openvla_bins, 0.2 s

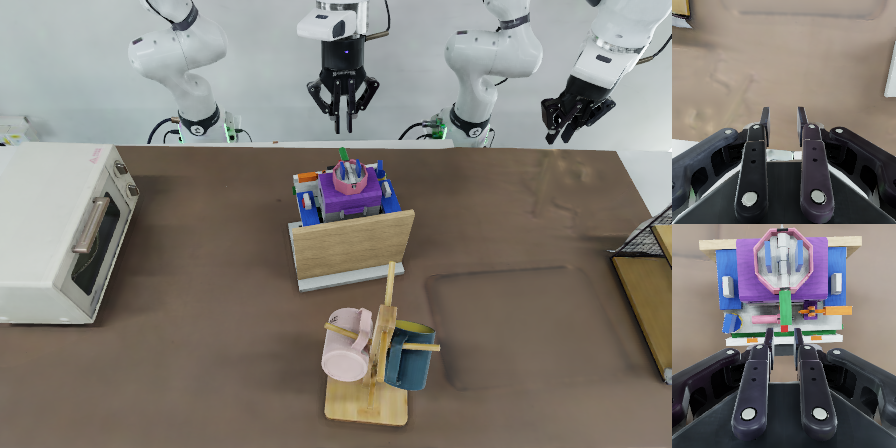R 14 -190 811, 2 80 59, -98 12 -13, 20. L 443 -175 835, -2 58 81, -99 9 -9, 28. Camera 884, 2 -58 -81

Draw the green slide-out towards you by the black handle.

123 120 161 95 132 129 59 128 128 128 128 128 128 81
